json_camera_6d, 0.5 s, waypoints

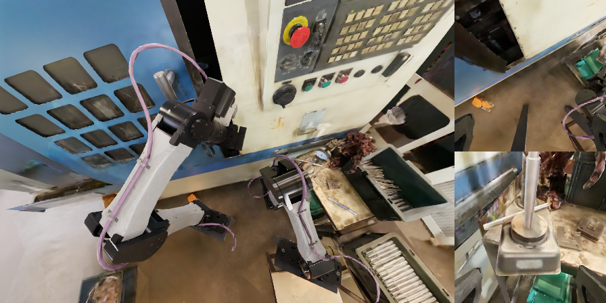R 346 133 752, 82 -39 41, 57 65 -51, 72. L -1 -50 495, 29 0 96, 93 22 -28, 90. Camera 894, -17 -43 -89
{"right": {"position": [0.346, 0.133, 0.752], "rotation": [0.068, -0.653, -0.754, 0.568, 0.647, -0.509], "gripper": 0.072}, "left": {"position": [-0.001, -0.050, 0.495], "rotation": [0.215, -0.975, -0.062, 0.932, 0.224, -0.284], "gripper": 0.090}}

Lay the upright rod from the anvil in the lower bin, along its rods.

{"right": {"position": [0.353, 0.124, 0.748], "rotation": [0.019, -0.551, -0.834, 0.530, 0.713, -0.459], "gripper": 0.071}, "left": {"position": [-0.001, -0.050, 0.495], "rotation": [0.215, -0.975, -0.062, 0.932, 0.224, -0.284], "gripper": 0.090}}
